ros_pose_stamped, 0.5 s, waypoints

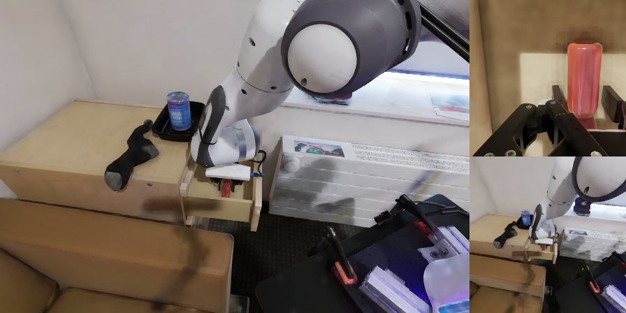R 573 189 -177, -3 2 -100, 50 87 0, 49. Camera 67 422 480, 67 -34 -66, -42 -91 5
pose: {position: {x: 0.5732, y: 0.1887, z: -0.1765}, orientation: {x: -0.258, y: -0.966, z: -0.007, w: 0.020}}
gripper: {position: 0.0487}

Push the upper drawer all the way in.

pose: {position: {x: 0.5733, y: 0.1867, z: -0.1765}, orientation: {x: -0.258, y: -0.966, z: -0.002, w: 0.016}}
gripper: {position: 0.0500}
